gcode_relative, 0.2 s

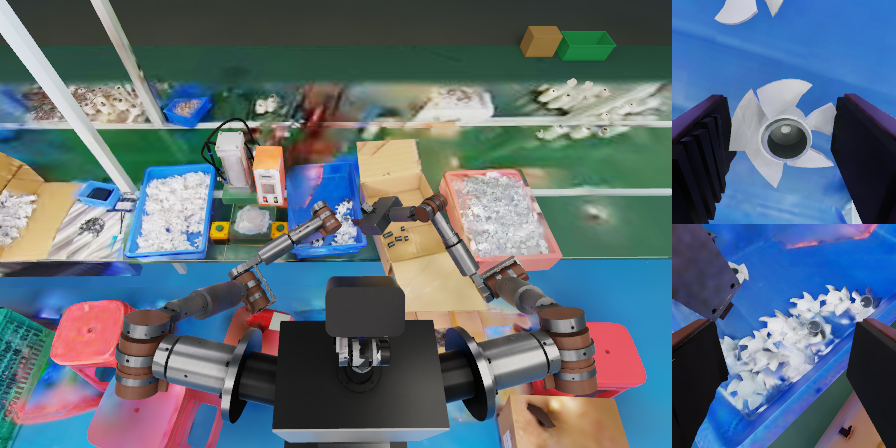R 560 -53 181, 43 60 -67, 82 -58 0, 52. L 546 107 53, 19 7 -98, 37 -93 1, 41. Camera -189 49 1273, 55 -1 -84, -1 -100 1

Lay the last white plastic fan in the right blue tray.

T1 G91 G1 X0.0 Y0.0 Z0.0 A0.0 B0.0 C0.0 S51.9
T2 G91 G1 X-0.1 Y1.2 Z-3.8 A0.2 B0.0 C0.0 S39.0
